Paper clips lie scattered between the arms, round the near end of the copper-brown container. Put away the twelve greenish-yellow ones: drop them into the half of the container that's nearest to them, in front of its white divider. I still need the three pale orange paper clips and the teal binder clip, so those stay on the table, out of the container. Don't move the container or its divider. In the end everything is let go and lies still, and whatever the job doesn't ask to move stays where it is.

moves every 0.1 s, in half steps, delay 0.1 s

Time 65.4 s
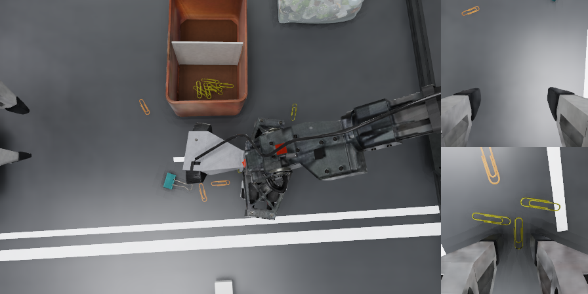C578 R520678274501600500512500599023 L436636284551585508515500401056

R506512502500502500494
R506512502500502498494
R506512502500500498488
R508510505500500498491
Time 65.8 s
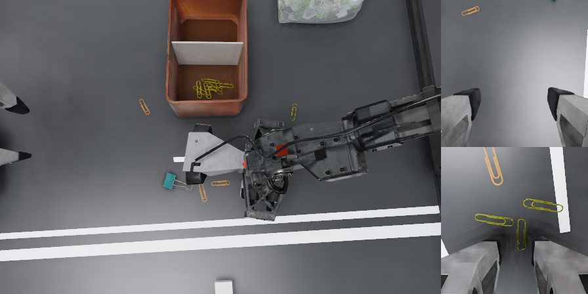C578 R519678273499600500512500599013 L436636284551585508515500401056

R507510508502500496486
R509510511502502496490
R507492514502502496495
R507476516502502496495
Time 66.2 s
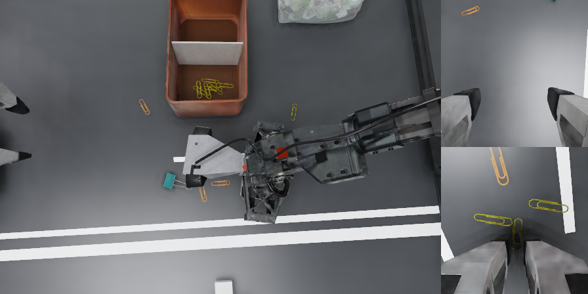C578 R520678273501600500512500599006 L436636284551585508515500401056

R498432528502496496495
R484388535500490502495
R462362556498484506495
R455360573500480504495
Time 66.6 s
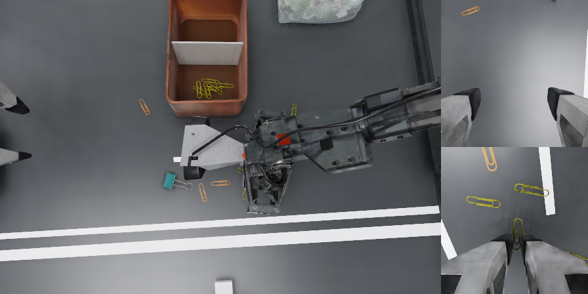C578 R519665278503600501506499600006 L436636284551585508515500401056

R446372595500478504495
R439382606500476504495
R432414620500476504495
R430452628500476502495
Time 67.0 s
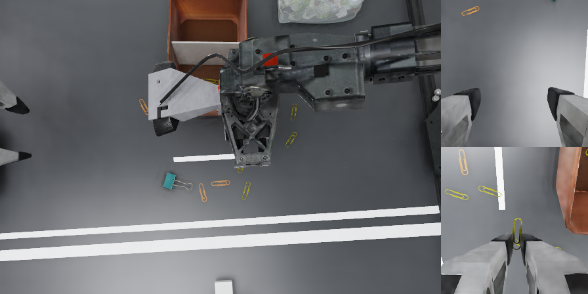C578 R507646298502600501488499599006 L436636284551585508515500401056

R439514614500480502496
R448558597500482502496
R466586562500486502496
R478592535500488502496
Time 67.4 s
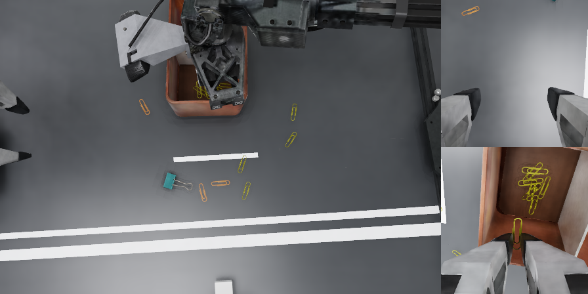C578 R499657313502600501478500598006 L436636284551585508515500401056

R487568513500492504496
R498548506
R500522502
R502508500
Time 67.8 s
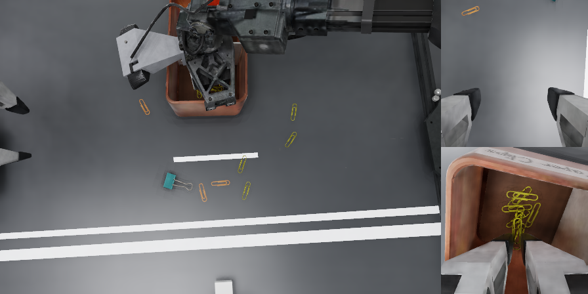C578 R498665314501600501475499597006 L436636284551585508515500401056

R504502502
R502500502
R502498502
R502498504
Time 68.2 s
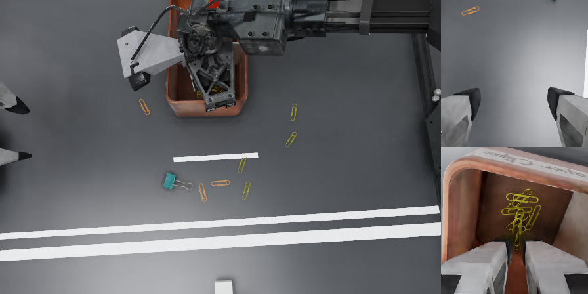C578 R498665314501600501475499597006 L436636284551585508515500401056

R504496502
R502498502
R502496502
R500496500
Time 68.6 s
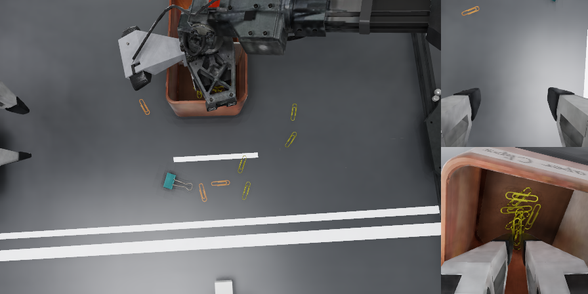C578 R498665314501600501475500597006 L436636284551585508515500401056

R498496500
R500496502
R498496500
hold
R500496500
hold
R498494500
hold
R498496500
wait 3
R500478498500500500514
R500460498500500500508
R515418487500486500505
R527384478500472502500
R567404454500456502510
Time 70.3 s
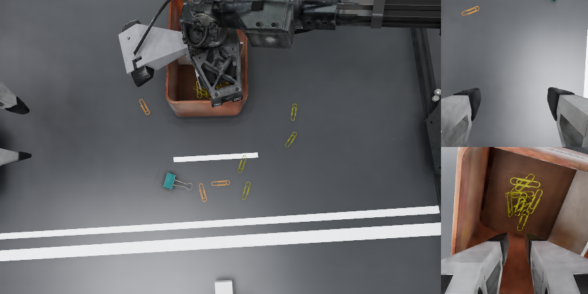C578 R503651313502600500465500594015 L436636284551585508515500401056

R597442432500446502510
R620504416500438500507
R626542412500434500500
R615588423500436498500
